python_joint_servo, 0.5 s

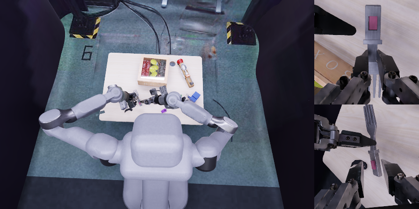R joints -27 56 -31 106 100 -41 27, 385 121 104, 15 72 -68, 50 -65 -58, 28. L joints -3 -25 61 -114 34 -17 43, 411 160 84, 25 -37 -89, -27 86 -43, 13. Camera -40 0 1374, 30 1 -95, 4 -100 0
right.servo_j([-0.473, 0.974, -0.536, 1.859, 1.744, -0.724, 0.476])
right.gripper.move(0.028)
left.servo_j([-0.048, -0.437, 1.062, -1.993, 0.596, -0.298, 0.745])
left.gripper.move(0.013)

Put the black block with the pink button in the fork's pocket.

right.servo_j([-0.049, 0.882, -1.041, 1.859, 0.715, -0.504, -0.247])
right.gripper.move(0.029)
left.servo_j([-0.046, -0.427, 1.068, -2.009, 0.632, -0.303, 0.733])
left.gripper.move(0.000)
